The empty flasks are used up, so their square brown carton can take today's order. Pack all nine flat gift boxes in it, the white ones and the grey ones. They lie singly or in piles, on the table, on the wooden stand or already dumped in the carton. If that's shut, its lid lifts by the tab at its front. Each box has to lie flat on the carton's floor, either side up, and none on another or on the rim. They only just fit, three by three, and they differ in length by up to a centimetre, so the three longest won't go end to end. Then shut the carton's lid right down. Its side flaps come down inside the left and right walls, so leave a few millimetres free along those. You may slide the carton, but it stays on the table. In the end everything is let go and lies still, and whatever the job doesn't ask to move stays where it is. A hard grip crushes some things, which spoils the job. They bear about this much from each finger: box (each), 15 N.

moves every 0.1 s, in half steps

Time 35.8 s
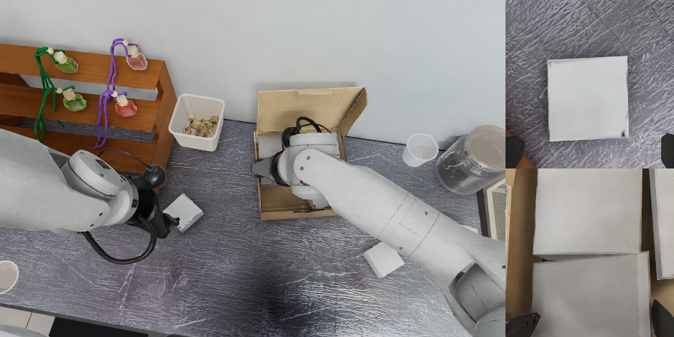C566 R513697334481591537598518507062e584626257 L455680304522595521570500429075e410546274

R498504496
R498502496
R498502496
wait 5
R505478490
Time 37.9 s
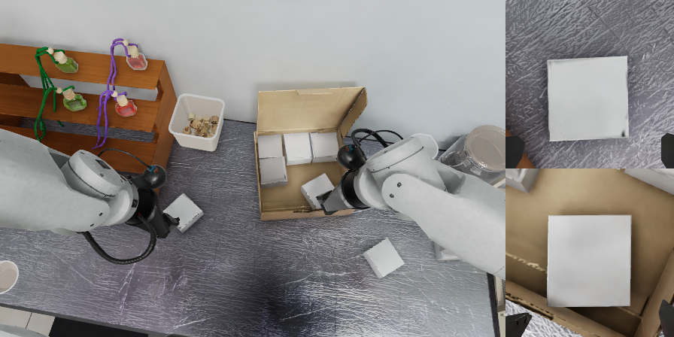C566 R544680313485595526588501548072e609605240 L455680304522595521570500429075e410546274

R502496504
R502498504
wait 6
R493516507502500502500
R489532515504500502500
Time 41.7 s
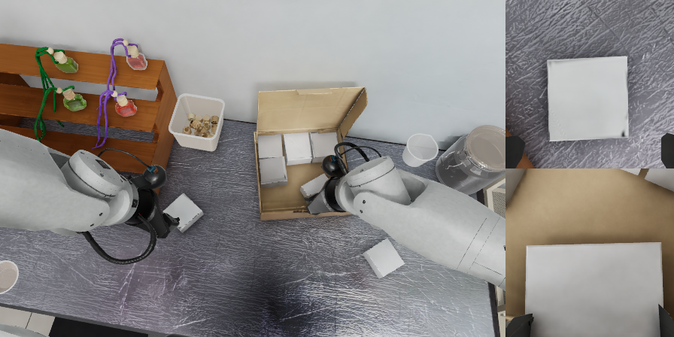C566 R540699320482593533588500547062e605609247 L455680304522595521570500429075e410546274

R503452514500500500506
R495424512502508500500
R484410499502516500500
R453432464504526500500
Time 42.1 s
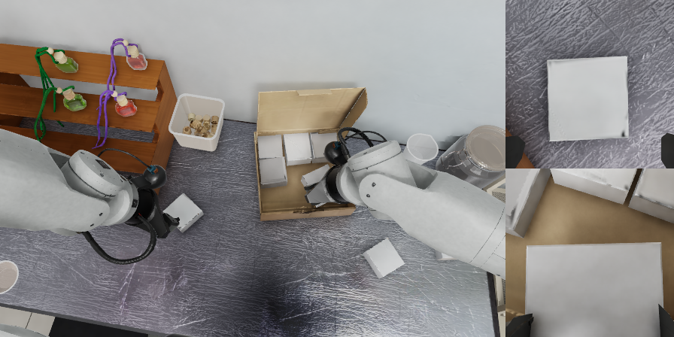C566 R538685320486593534593500538062e605606247 L455680304522595521570500429075e410546274

R435462436504536500500
R419486411498536502500
R423488413498534502500
R439492435500524502500
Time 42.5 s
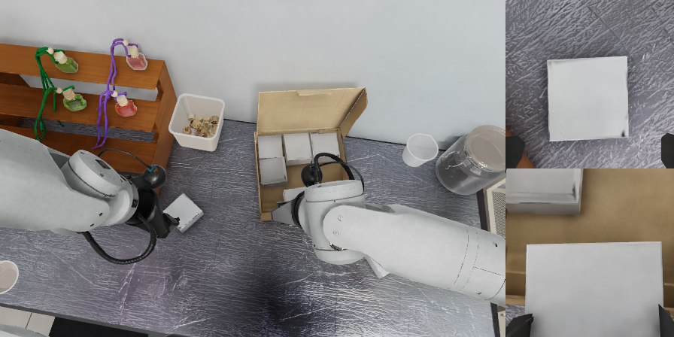C566 R524680305496593538599500512062e601611251 L455680304522595521570500429075e410546274

R458498454500514502500
R482502478498508500500
R493502489e495492510
Re502488506
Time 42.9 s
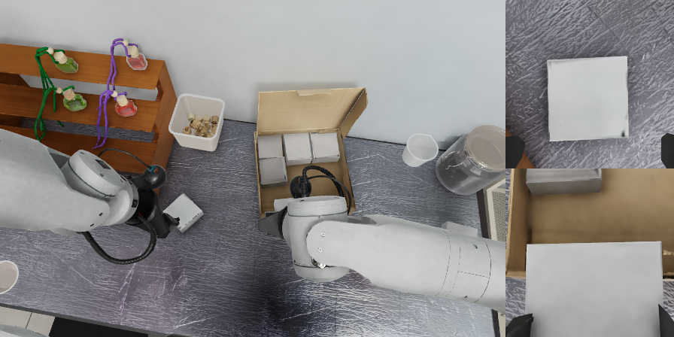C566 R521680301497593537600500507062e598613254 L455680304522595521570500429075e410546274

hold
hold
hold
R492504521499500508500
R482506545499500514500
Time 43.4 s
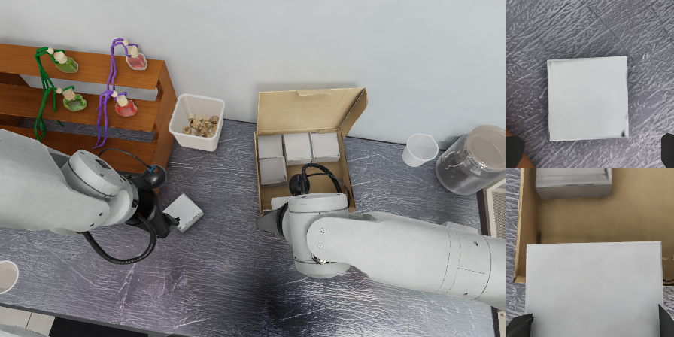C566 R519681303493593536600504508062e597613254 L455680304522595521570500429075e410546274

R483506567501502518500
R476506576500502520500
R485518559499502514500
R493528540499502510500
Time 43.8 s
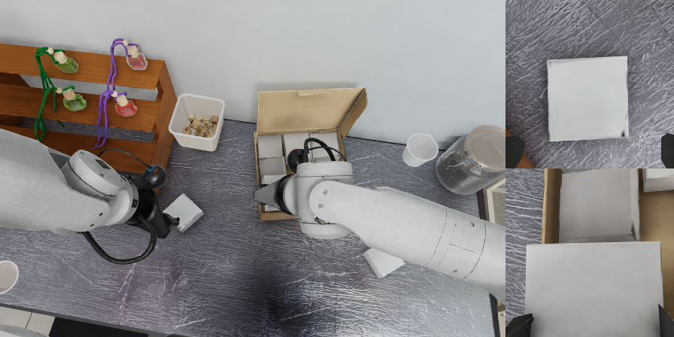C566 R514683315482591536598517507062e596613255 L455680304522595521570500429075e410546274

R499536516
R502538504
R500538494
R500538494
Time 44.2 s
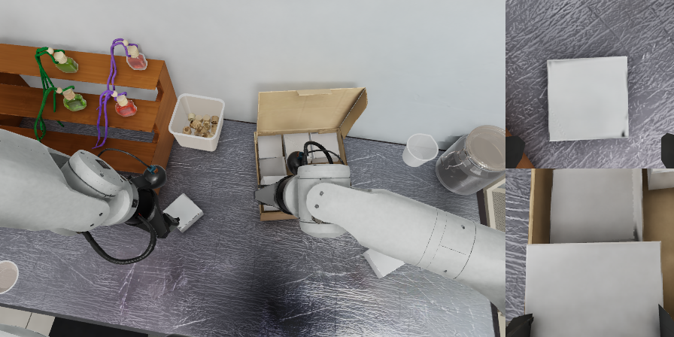C566 R514690317481591536598518507062e595616255 L455680304522595521570500429075e410546274

R500538496
R500536496
R500528498
R498522498
